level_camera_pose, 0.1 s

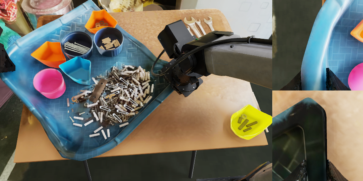R 147 532 277, 7 97 25, 67 14 -73, 25. L -347 479 289, 12 95 28, 98 -16 11, 25. Camera 553, 3 91 42, 100 -4 0
R537633319507597525567514427025 L413620322512595528598484511025

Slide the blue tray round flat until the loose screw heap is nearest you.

R538632299501600505549503413000 L421614340521591536597486480000
